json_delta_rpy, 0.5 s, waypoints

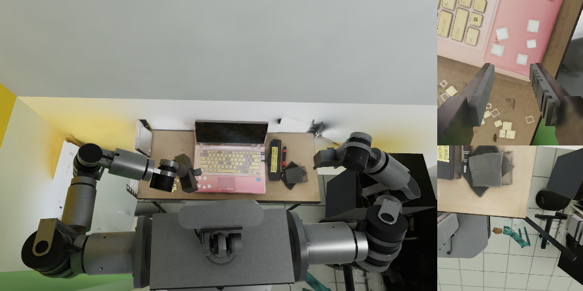R 298 -440 248, 1 1 -100, 2 -100 -1, 78. L 311 90 105, 7 -26 -96, -97 -23 0, 26. Camera -29 14 1351, 37 -3 -93, -4 -100 1

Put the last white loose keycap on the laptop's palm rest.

{"right": {"position": {"x": 0.0, "y": -0.1, "z": 0.0}}, "left": {"position": {"x": 2.2, "y": 9.0, "z": 11.0}, "rotation": {"roll": 0.4, "pitch": 0.1, "yaw": 1.6}, "grip": 0.32}}
